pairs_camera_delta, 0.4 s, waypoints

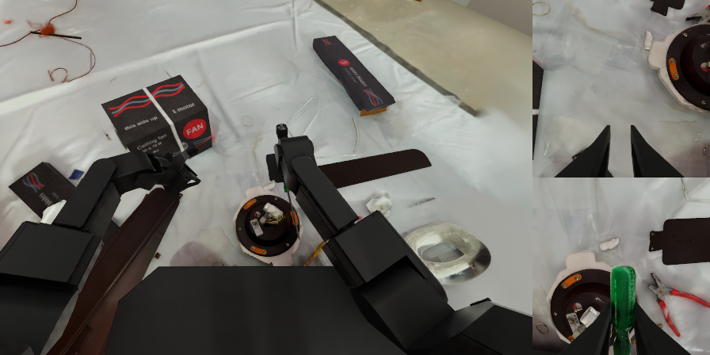R 50 -7 656, -5 29 96, 99 -15 9, 21. L -202 4 668, 46 13 88, 57 72 -40, 20. Base. Camera 752, 1 -50 -87

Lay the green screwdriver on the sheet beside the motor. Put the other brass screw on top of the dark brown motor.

R: position x=+0 y=+0 z=+0 rotation rx=-0.1 ry=-0.1 rz=+0.0 grip=-6 | L: position x=+0 y=+0 z=+0 rotation rx=-0.4 ry=+0.4 rz=+0.5 grip=+1 | base forward=-6 left=+7 turn_left=+2.2
